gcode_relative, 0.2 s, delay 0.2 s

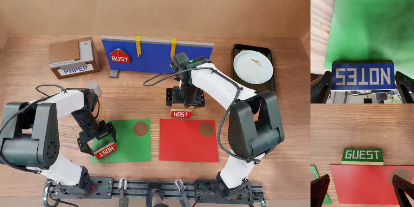R 305 -110 90, 0 0 -100, -2 -100 0, 94. L 151 199 33, -42 -27 -87, 53 -85 1, 94. Camera -47 1 799, 45 0 -89, 1 -100 1

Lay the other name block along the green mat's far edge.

T1 G91 G1 X0.0 Y0.0 Z0.0 A0.0 B0.0 C0.0 S94.8
T2 G91 G1 X-1.1 Y-1.0 Z-2.6 A0.0 B0.0 C0.0 S94.8
